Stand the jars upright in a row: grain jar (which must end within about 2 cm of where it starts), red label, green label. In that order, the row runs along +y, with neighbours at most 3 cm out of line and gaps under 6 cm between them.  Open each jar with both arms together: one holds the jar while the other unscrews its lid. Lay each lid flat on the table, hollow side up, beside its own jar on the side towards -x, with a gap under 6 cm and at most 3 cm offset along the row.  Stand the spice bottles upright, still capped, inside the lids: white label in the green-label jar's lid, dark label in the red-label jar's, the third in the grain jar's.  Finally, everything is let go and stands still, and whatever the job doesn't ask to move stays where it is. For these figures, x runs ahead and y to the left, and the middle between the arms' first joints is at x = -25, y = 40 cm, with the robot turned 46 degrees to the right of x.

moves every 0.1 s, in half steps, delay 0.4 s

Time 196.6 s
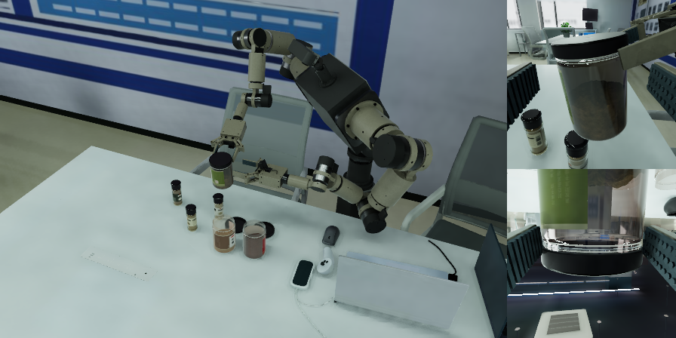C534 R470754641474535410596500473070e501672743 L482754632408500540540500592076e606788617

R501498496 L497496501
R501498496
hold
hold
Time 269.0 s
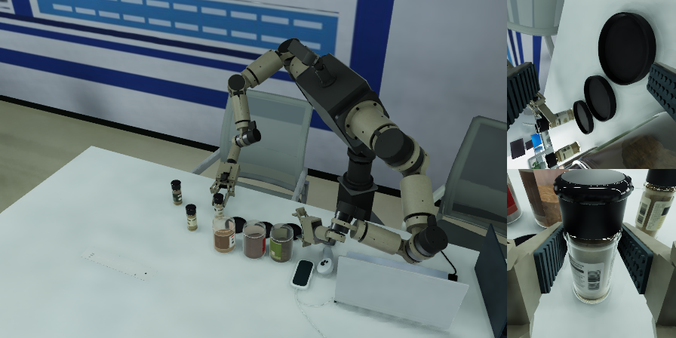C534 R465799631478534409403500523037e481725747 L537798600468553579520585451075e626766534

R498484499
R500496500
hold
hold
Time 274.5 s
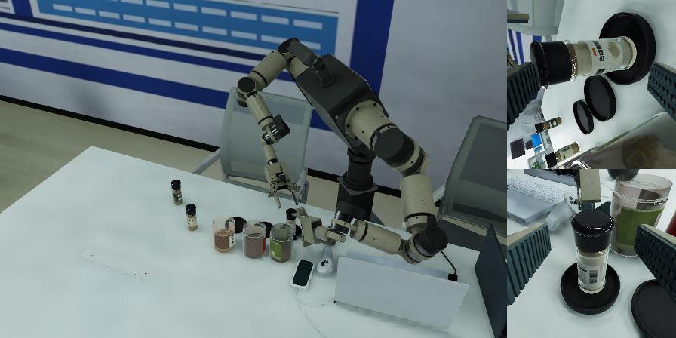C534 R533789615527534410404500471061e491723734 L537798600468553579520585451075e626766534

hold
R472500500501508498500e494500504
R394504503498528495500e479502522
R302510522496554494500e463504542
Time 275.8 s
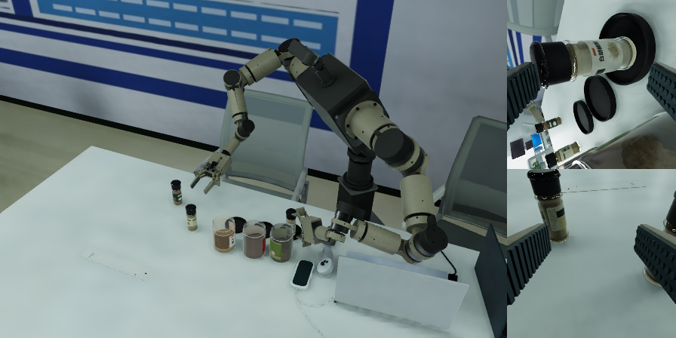C534 R433796656439534428424501565061e475724756 L537798600468553579520585451075e626766534

hold
hold
R492504493
R484506486
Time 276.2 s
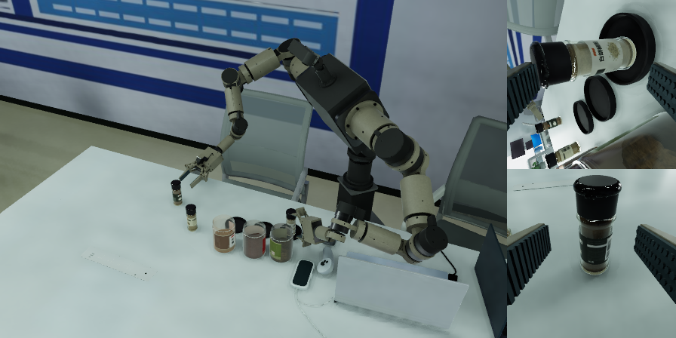C534 R428796661435534432427500569061e474724759 L537798600468553579520585451075e626766534

R481506482
R481508482
R482508485
R484508486
R486506486
R489504489
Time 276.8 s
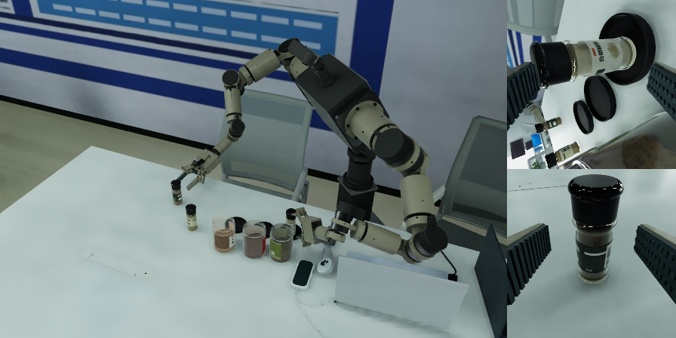C534 R425798658435534432427499569061e475725757 L537798600468553579520585451075e626766534

R491504490
R493504491
R498502495
R500502500
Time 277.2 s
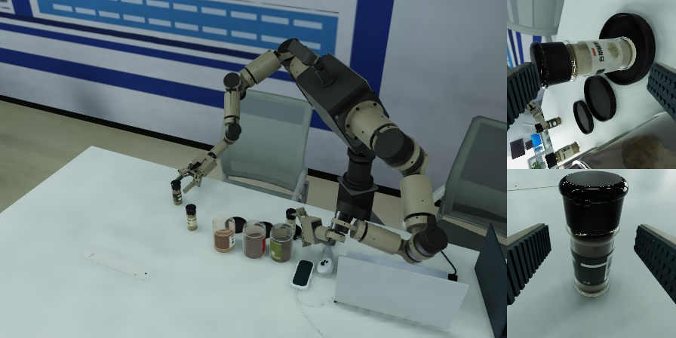C534 R421799655435534432427499569061e476727755 L537798600468553579520585451075e626766534

R500502500498500499460
R500500500498500499460e503494493
R500500500500500500460e503492491
R498498499502500501463
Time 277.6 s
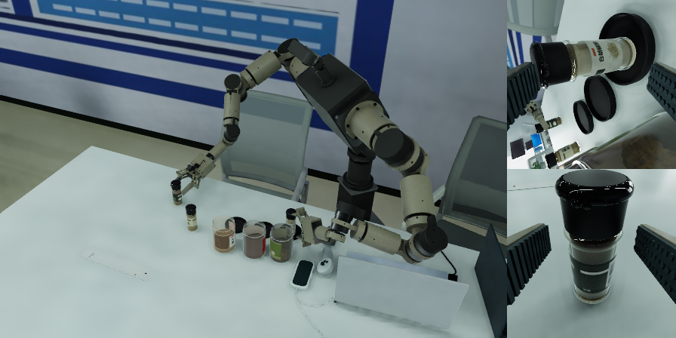C534 R420800653435534432427499569061e477728753 L537798600468553579520585451075e626766534

R500500500500500500464
R500500500500500500464
R500490500
R498474499
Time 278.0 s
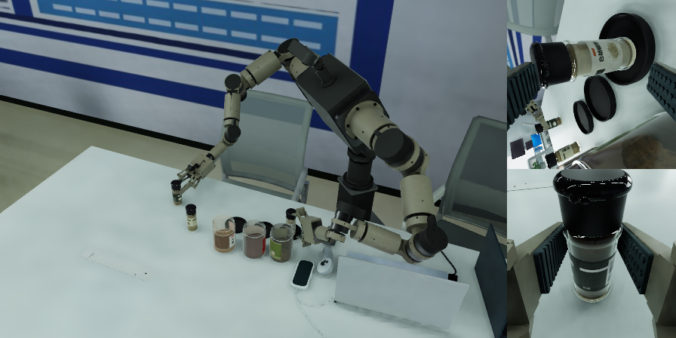C534 R420800653436534432427500569037e478728753 L537798600468553579520585451075e626766534

R500472500
R500472500
R499472502
R497484501
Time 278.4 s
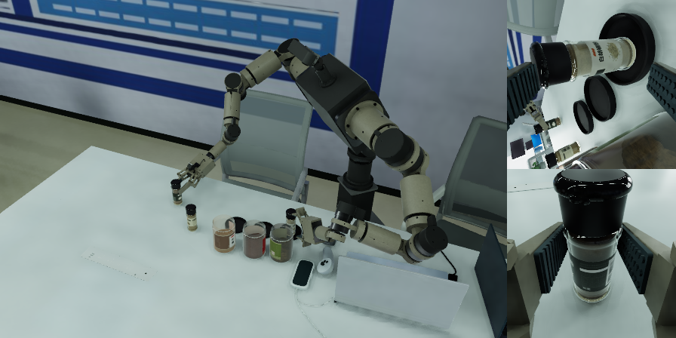C534 R420798653436535432427500569037e477726753 L537798600468553579520585451075e626766534

R498496499
hold
hold
hold
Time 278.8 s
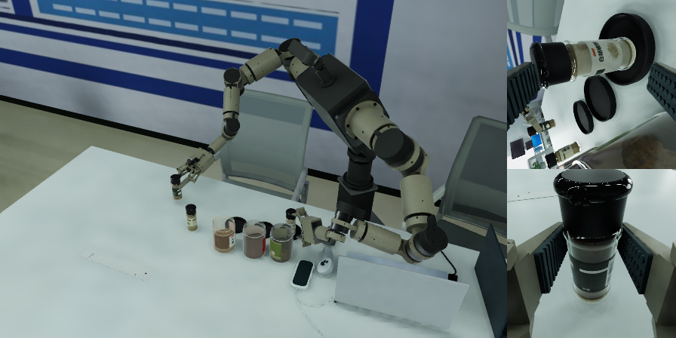C534 R420792653436534432427500569037e476721753 L537798600468553579520585451075e626766534

R516500485498494499490e502502494
R565500441496478499490e511508483
R628502392496460499490e521514467
R680502366496446499490e529518455
R719502366498436499490e535518451
R738500384500434500490e538518450
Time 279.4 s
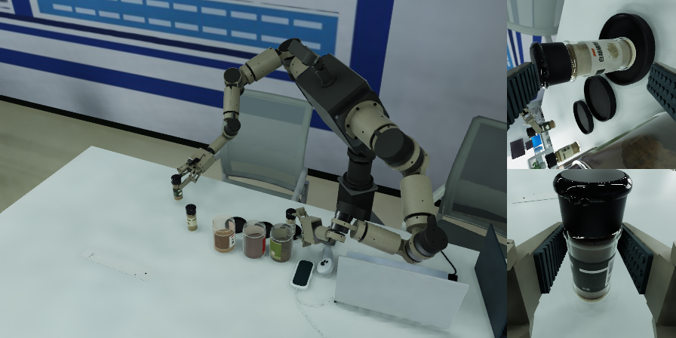C534 R424792650439534428424501565037e477721752 L537798600468553579520585451075e626766534

R734500410502440501490e539516453
R707500438502448501490e537512458
R659498463502460501490e531508469
R594500484503476503490e517504483
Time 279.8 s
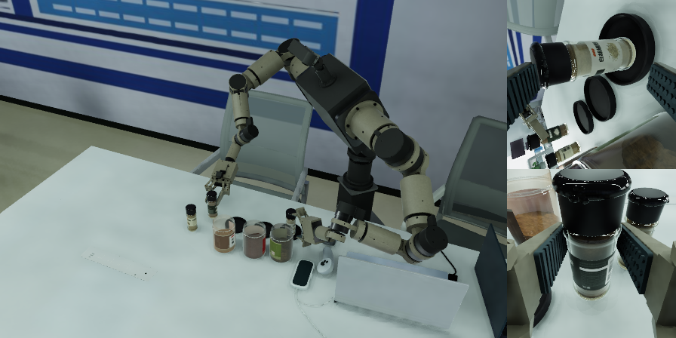C534 R466792622476533409404502526037e483725743 L537798600468553579520585451075e626766534

R534500494501492503490e507502494
R505500498
hold
hold
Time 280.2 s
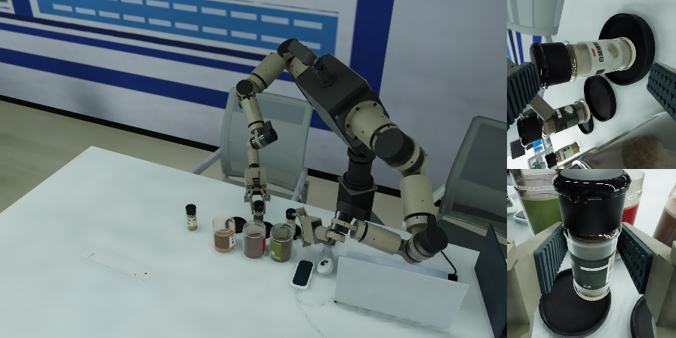C534 R506792610509534406400500490037e490727735 L537798600468553579520585451075e626766534

hold
R501514503
R501526503
R501528503
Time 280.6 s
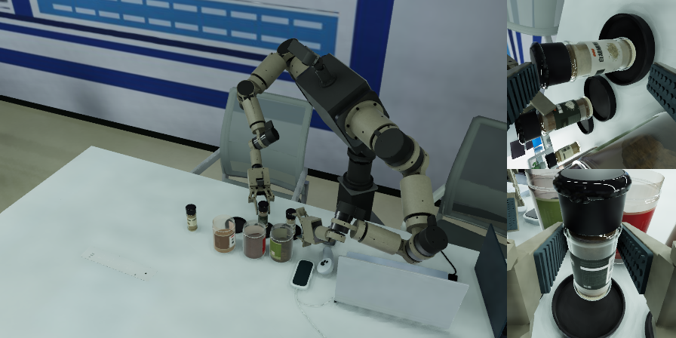C534 R508792609510534407401500489037e491728735 L537798600468553579520585451075e626766534

R501520503
R502512501
R500510500
R500508500
R500508500
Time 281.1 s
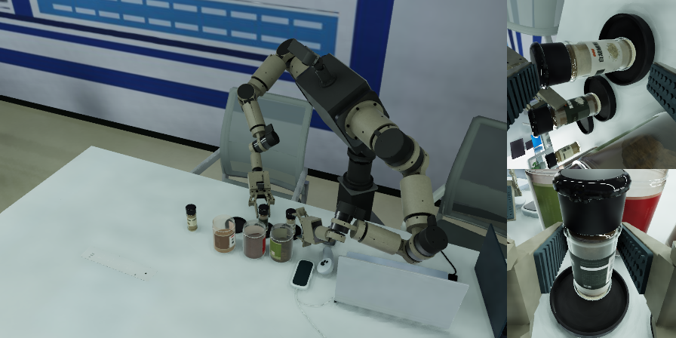C534 R509796610510534407401499489037e492732735 L537798600468553579520585451075e626766534

R500506500
hold
R500500500501500498526
R500500500501500498526
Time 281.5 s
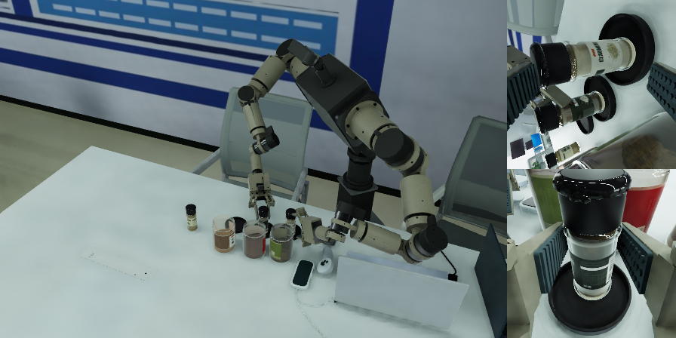C534 R509798610510534407401499489037e492734735 L537798600468553579520585451075e626766534

R500500500500500500523
R500500500500500500507
hold
hold
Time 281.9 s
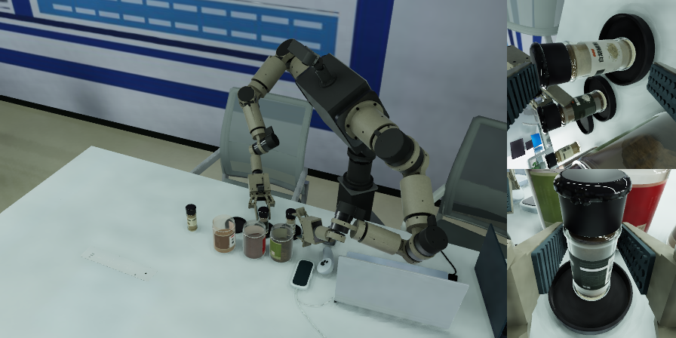C534 R509799610511534407401500489047e492735735 L537798600468553579520585451075e626766534

hold
R499490508
R499480515
R498478516
R496480516
R498484512
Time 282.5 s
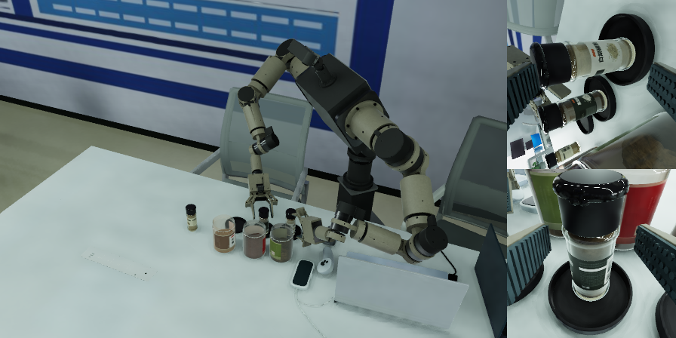C534 R509798610511534407401500489061e492734736 L537798600468553579520585451075e626766534

R498484512
R498480516
R498478516
R496478516
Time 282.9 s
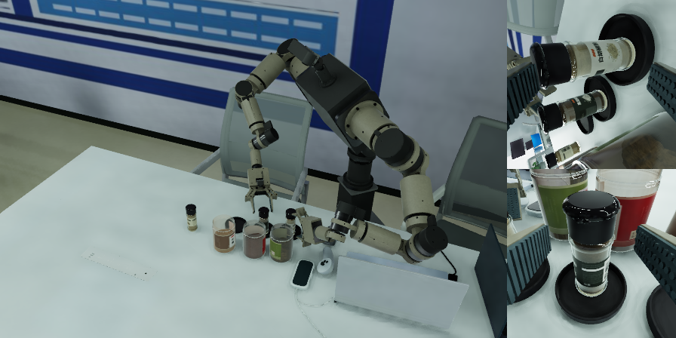C534 R508794613511534407401500489061e489728737 L537798600468553579520585451075e626766534

R498484512
R499494504
hold
hold
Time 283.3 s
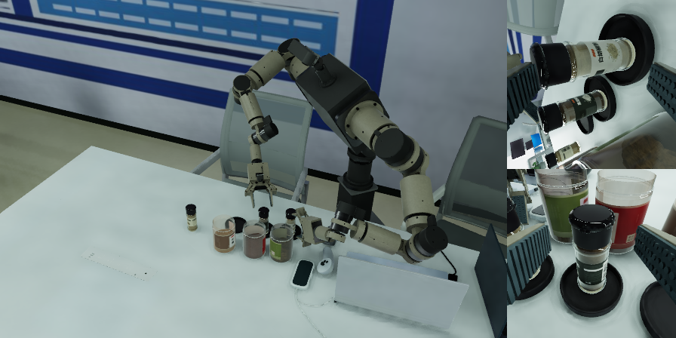C534 R508790616511534407401500489061e487723739 L537798600468553579520585451075e626766534

hold
R498500510e493500508
R494504534499498502500e481496523
R488506562e469490542
R486506584501498503500e459484557
R486500595e458478568
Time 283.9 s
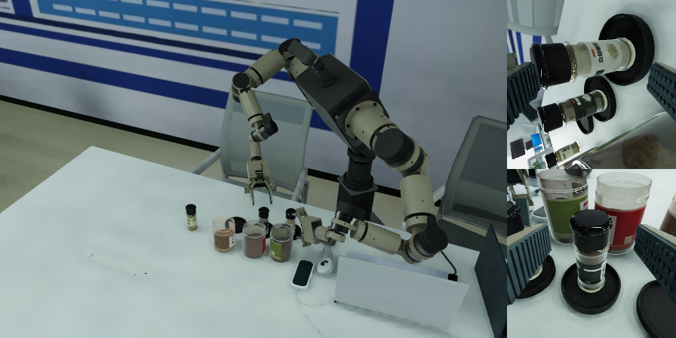C534 R508788618511534407401500489061e485720740 L537798600468553579520585451075e626766534

R486492600e461474571
R490486590501502498500e469476567
R493484570e477480556
R495490543501502498500e487488534
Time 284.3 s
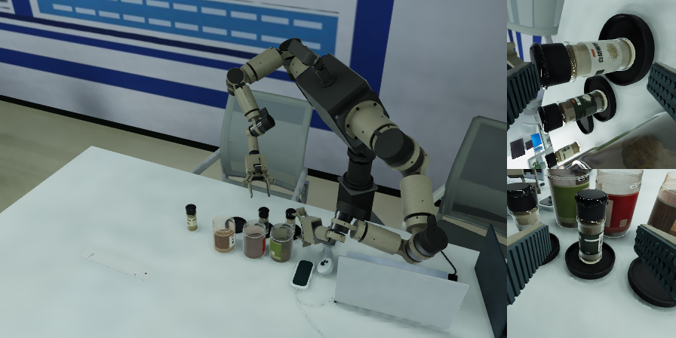C534 R506789633512534407401499487061e479718750 L537798600468553579520585451075e626766534

R498496516e496496511
hold
hold
hold
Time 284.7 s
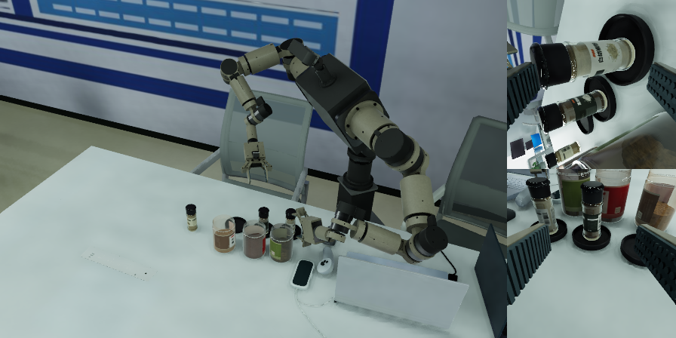C534 R504786651511535407401500488061e472714763 L537798600468553579520585451075e626766534

hold
L502486507501502498500e490500498
L502452522503506493500e467498496
L506422534504510489500e444496496
L511414534500512487500e434492495
L516426527496510488500e437488496
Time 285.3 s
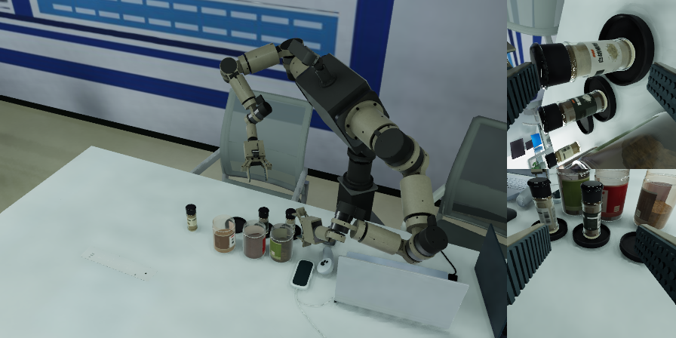C534 R504786651511535407401500488061e472713764 L538797600469553579520585451075e624766534

L511454517496506494500e461490496
L502484505e487496500
hold
hold
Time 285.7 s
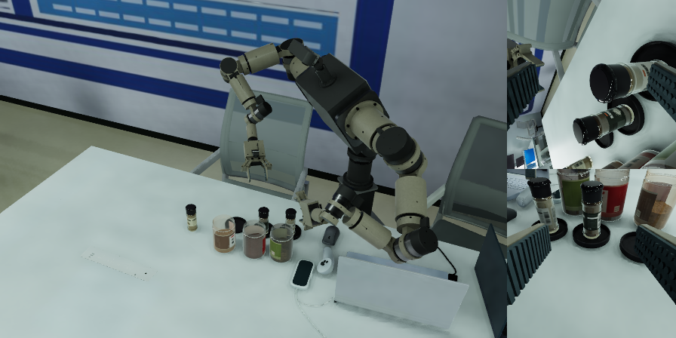C534 R504786651511535407401500488061e472713764 L540782606480555581525583450075e614765533

hold
hold
L496500500e497502501
L484498498501494496500e492502504
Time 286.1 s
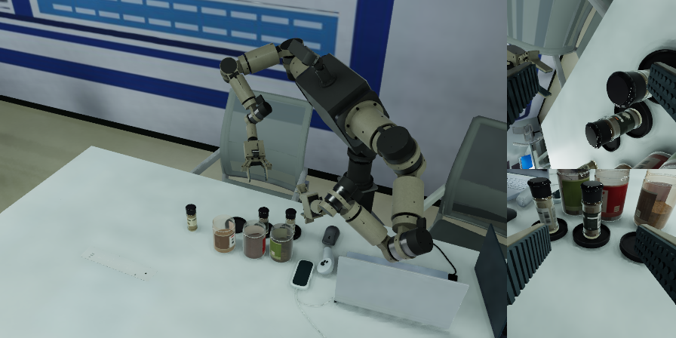C534 R504786651511535407401500488061e472713764 L541778608482556581525582449075e610764533

L465496496505486493500e485504507
L446496495506480489500e475508510
L432494494507474486500e465508515
L419494493511470483500e459508519
L409494492512466479500e451508522
L405496492514464475500e445506527
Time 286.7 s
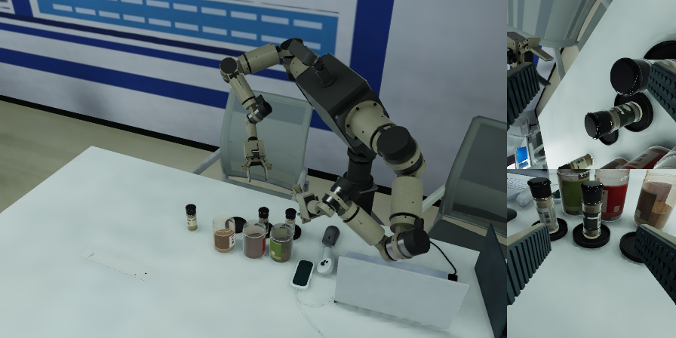C534 R504786651511535407401500488061e472713764 L535778607478555581532582453075e607765534

L396496493516462474500e441506531
L396500493517460472500e440504535
L395504495518458468500e439500539
L396508500519456466500e438498541
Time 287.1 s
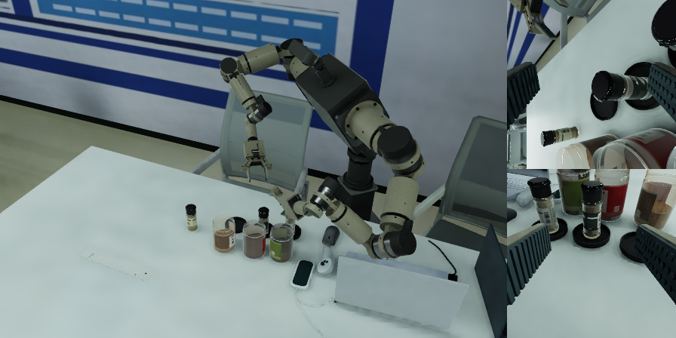C534 R504786651511535407401500488061e472713764 L516777605466553578554579470075e598767539

L399512503517456466500e436494545
L402516504517456466500e437492549
L409518509519458466500e440490552
L414522513517458466500e441486555
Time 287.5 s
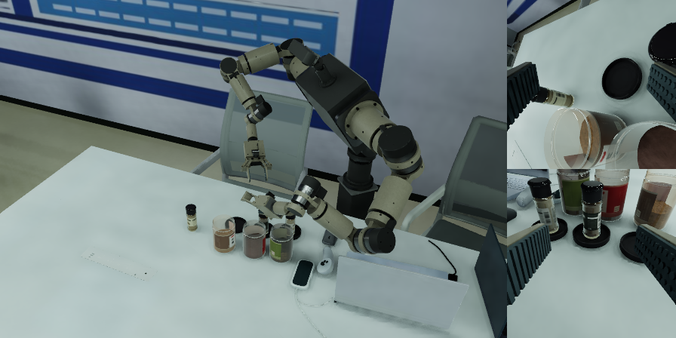C534 R504786651511535407401500488061e472713764 L493777603454552572576565502075e585767547

L424522514514458467500e447484555
L434522518513460471500e454484555
L440524518512462473500e456482556
L450524520509464476500e461480554
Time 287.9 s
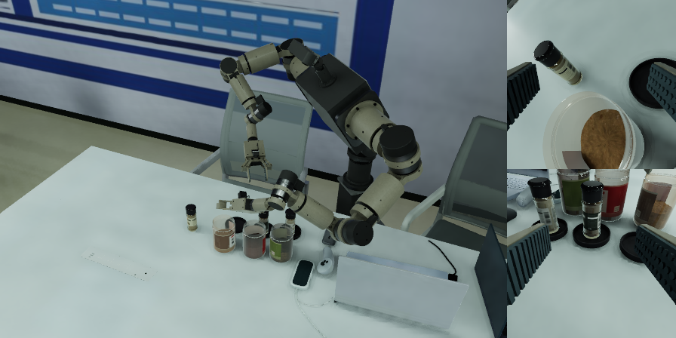C534 R504786651511535407401500488061e472713764 L471782604445557561584539538075e572765558

L458522521507466477500e467480549
L463520520505470481500e469480548
L470514517504474484500e475482544
L477512515503476486500e481484540
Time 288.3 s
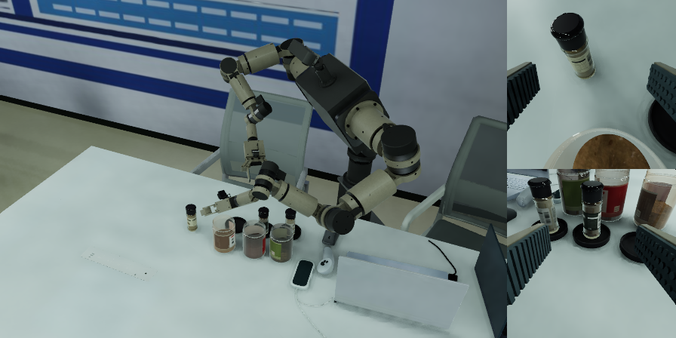C534 R504786651511535407401500488061e472713764 L456788607441565548571514569075e560761571

L482510515502480490500e486488533
L488508510501484492500e490490526
L491506507502488494500e493494519
L494502504501494498500e497496509
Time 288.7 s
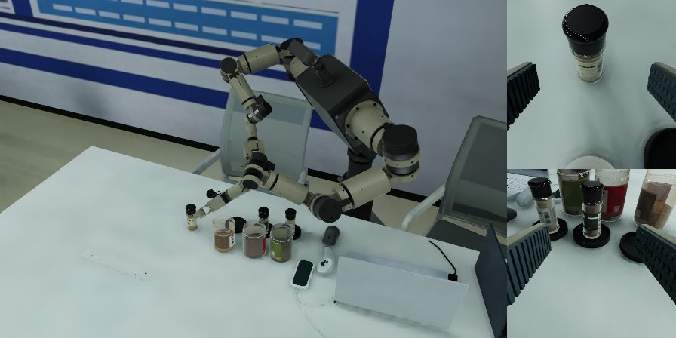C534 R504786651511535407401500488061e472713764 L449792610441572537555503583075e555757580

Le499500504
hold
hold
hold
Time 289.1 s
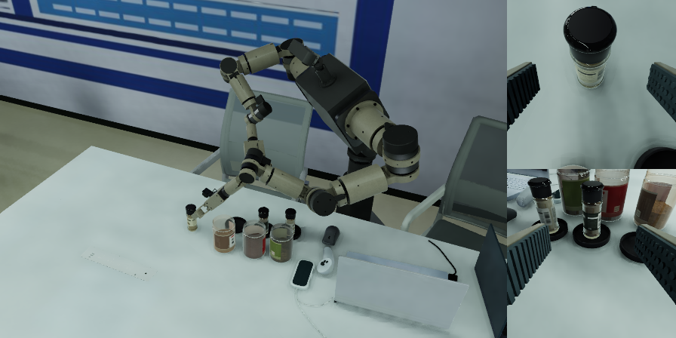C534 R504786651511535407401500488061e472713764 L447793612441574532548500588075e553756585

hold
L492510504500500500487
L485518507500500500487
L484518509500500500490
L484518509
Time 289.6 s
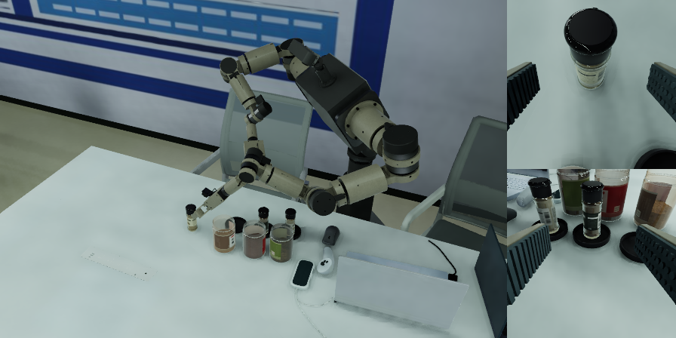C534 R504786651511535407401500488061e472713764 L447793612441574532548500588075e553755585

L485518507
L485518507
L486516508
L489514507
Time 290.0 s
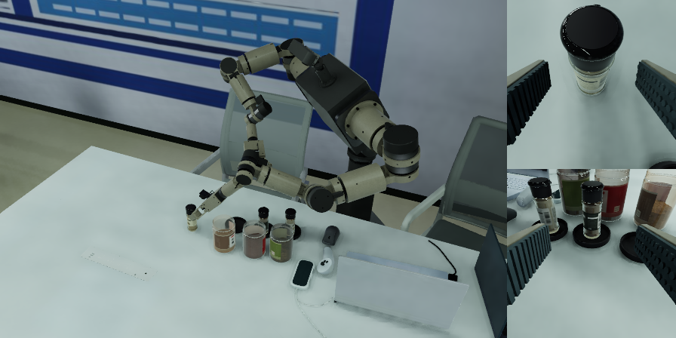C534 R504786651511535407401500488061e472713764 L443797613441574532548500588063e552754587

L492508504
L493506502
L492508504
L497504503
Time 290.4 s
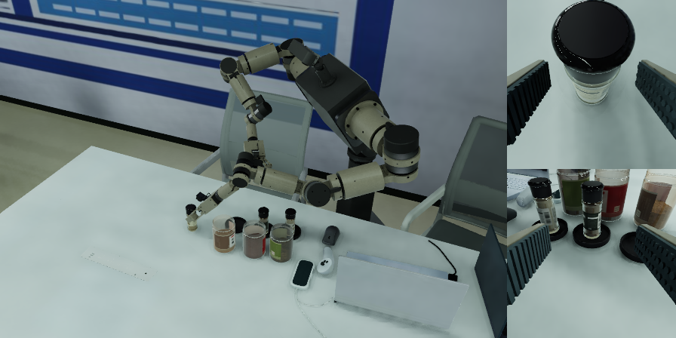C534 R504786651511535407401500488061e472713764 L440801615441574532548500588063e550751590

hold
L500500500500500500460
L500500500500500500460
L500500500500500500460
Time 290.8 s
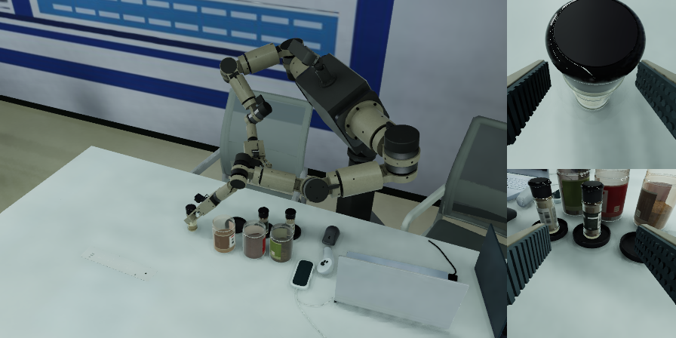C534 R504786651511535407401500488061e472713764 L439802616441574532548500588063e549749591

L500500500500500500463
L500500500500500500463
L500500500500500500463
L500488500
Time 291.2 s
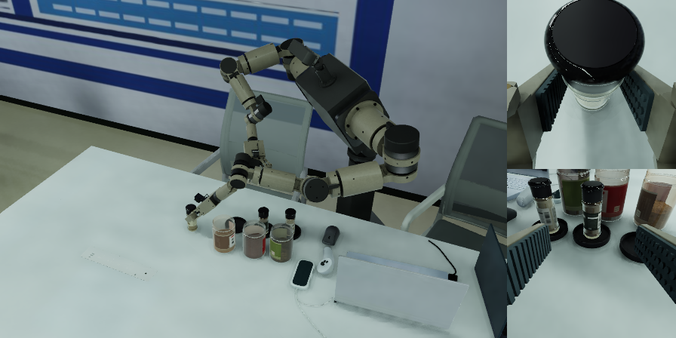C534 R504786651511535407401500488061e472713764 L439802616441574532548500588038e549749591

L500476500
L498472499
L498472499
L500472500
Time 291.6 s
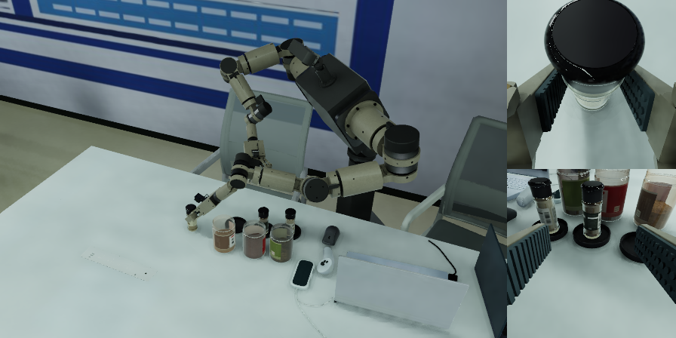C534 R504786651511535407401500488061e472713764 L439801616441574532548500588038e549749591

L500484500
L498496499
hold
hold
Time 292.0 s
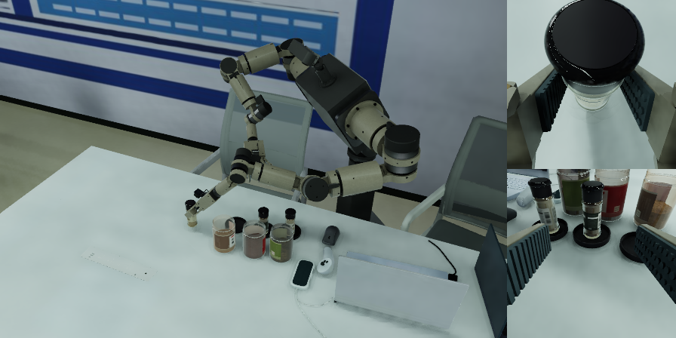C534 R504786651511535407401500488061e472713764 L439796616441574532548500588038e548748591

hold
L503500503e502502501
L513502511501502498490e504512500
L524504522501504498490e511522498
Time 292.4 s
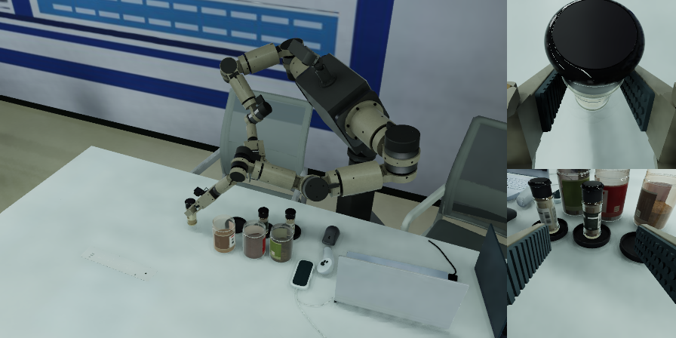C534 R504786651511535407401500488061e472713764 L439795616441574532548500588038e548748590

L534506528503506499490e518534498
L546508530503506497490e525542496
L554506527501506498490e529548496
L561502520e536552496
L568500512502502501490e539554498
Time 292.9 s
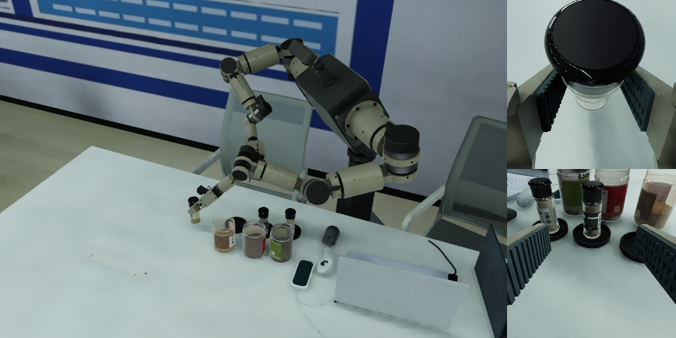C534 R504786651511535407401500488061e472713764 L443795619443575534550499587038e550751590

L571500505e543552499
L571498499500498500490e542548501
L572496490500496500490e544546502
L565498486499494502490e542540501
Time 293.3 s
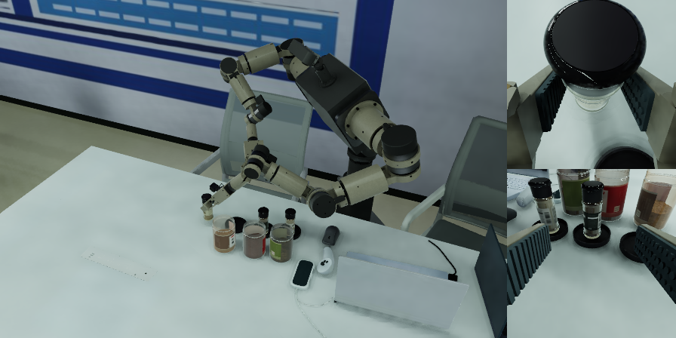C534 R504786651511535407401500488061e472713764 L455796624444575536553498585038e557762590

L559498484499492502490e540536500
L551498485500492500490e532526501
L537498486e525518503
L522498491500498500490e515510501
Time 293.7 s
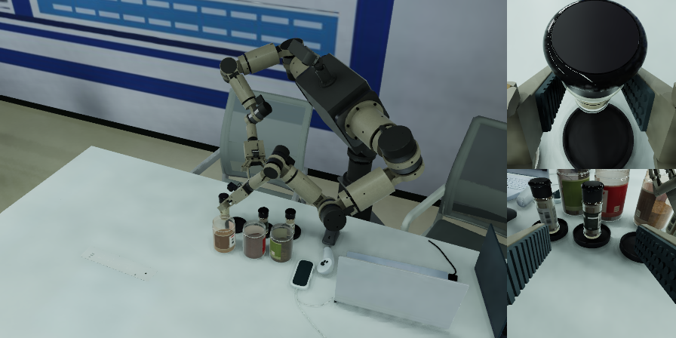C534 R504786651511535407401500488061e472713764 L471795623443575535552499586038e566772590

L508500496e506504500
hold
hold
hold
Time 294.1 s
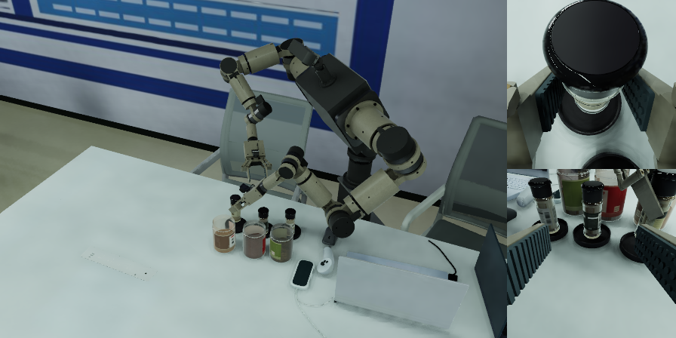C534 R504786651511535407401500488061e472713764 L481794620442574533548499588038e572778590

hold
L500512500
L499524497
L501528498
L501524498
L501516498e509506482
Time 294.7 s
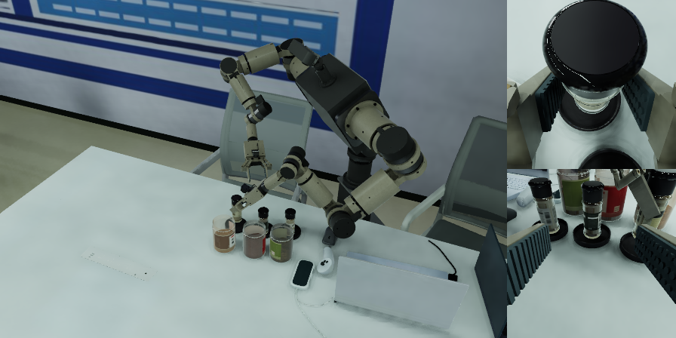C534 R504786651511535407401500488061e472713764 L481795620441574532548499588038e573778590

L500510500e505504481
L501508498
L500508500
L500506500
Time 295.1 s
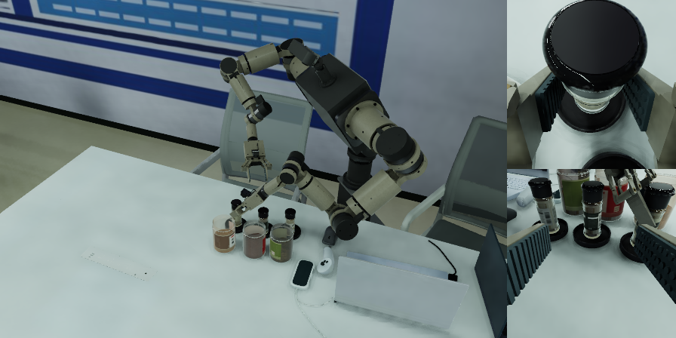C534 R504786651511535407401500488061e472713764 L481800620441574532548499588038e576780589

hold
L500500500500500500525
L500500500500500500525
L500500500500500500522
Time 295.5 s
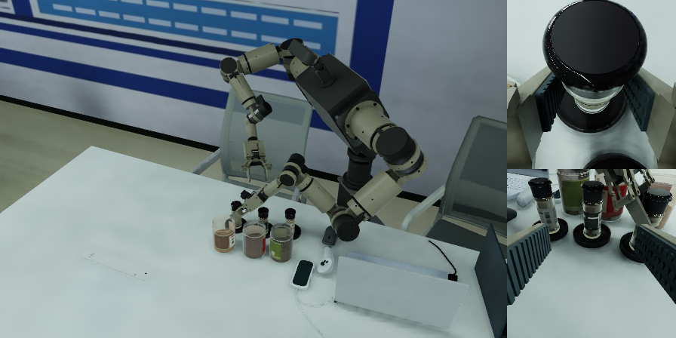C534 R504786651511535407401500488061e472713764 L481801619441574532548499588038e577781587

L500500500500500500505
hold
hold
hold
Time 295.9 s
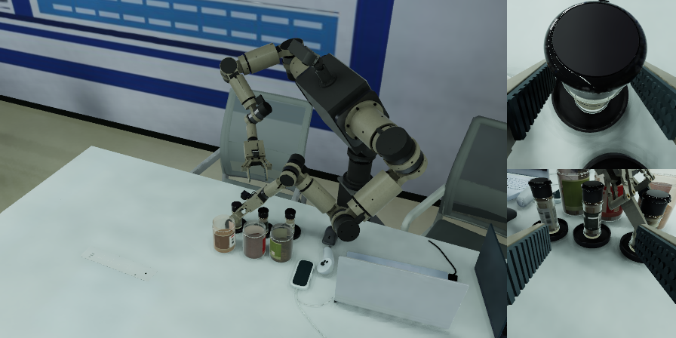C534 R504786651511535407401500488061e472713764 L481801619441574532548499588062e577781587

L505488498
L508478496
L506474496
L508474495
L508474495
L505486498e496496488
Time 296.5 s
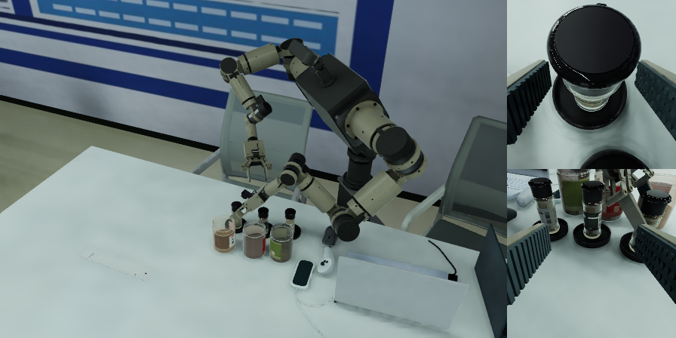C534 R504786651511535407401500488061e472713764 L482800619442574532548499588062e576780587

L503486497e495496485
L507478494
L508474495
L508474495
